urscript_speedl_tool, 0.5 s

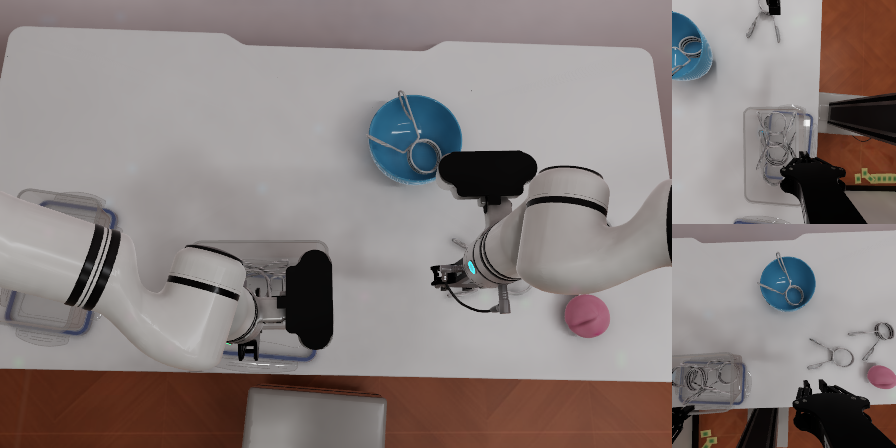R 182 713 105, 0 100 0, 100 0 0, 22. L -88 750 50, 0 100 0, 1 0 -100, 2. Camera 846, 3 97 25, 100 -3 0

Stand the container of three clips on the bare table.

speedl(in_tool([0.000, 0.000, 0.000, 0.00, 0.00, 0.00]), a=5) # right
rq_move(159) # right
speedl(in_tool([0.022, -0.111, 0.003, 0.00, 0.00, 0.06]), a=5) # left
rq_move(255) # left
